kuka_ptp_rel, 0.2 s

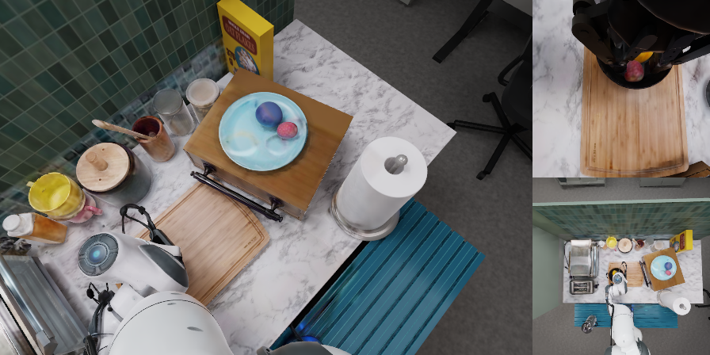R joints -13 5 20 -148 -5 152 102, 449 62 57, 1 0 -100, 100 0 1, 45. Camera 207 -92 938, 26 -24 -94, -71 -70 -1

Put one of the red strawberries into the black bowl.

PTP_REL {A1 0.02, A2 0.13, A3 -0.03, A4 0.05, A5 -0.05, A6 0.16, A7 0.15}
GRIP(9.4)
